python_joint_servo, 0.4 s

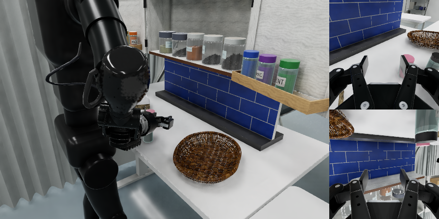R joints -9 -43 17 94 22 43 34, 220 -192 149, 85 45 -25, -46 89 3, 62. L joints -23 46 5 -96 -35 -42 -31, 275 115 151, 69 -69 -21, -71 -71 1, 64. Camera -215 -819 519, 53 75 -41, 82 -58 0
right.servo_j([-0.165, -0.749, 0.297, 1.635, 0.378, 0.753, 0.585])
right.gripper.move(0.062)
left.servo_j([-0.393, 0.800, 0.083, -1.674, -0.606, -0.740, -0.549])
left.gripper.move(0.064)

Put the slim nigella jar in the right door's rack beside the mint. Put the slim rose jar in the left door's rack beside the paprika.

right.servo_j([-0.278, -0.415, 0.356, 1.427, 0.099, 0.707, 0.633])
right.gripper.move(0.063)
left.servo_j([-0.230, 0.413, -0.073, -1.355, -0.414, -0.722, -0.530])
